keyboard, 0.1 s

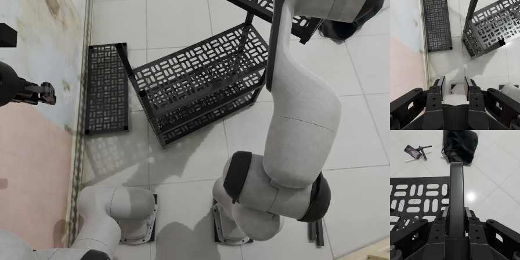R 384 487 577, 34 82 46, 80 0 -61, 22. L -316 443 232, 0 96 28, 100 0 0, 30. Camera 1190, 1 94 35, 100 -1 0

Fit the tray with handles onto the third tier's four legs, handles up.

R> a5 w6 q4 x21 L> x1
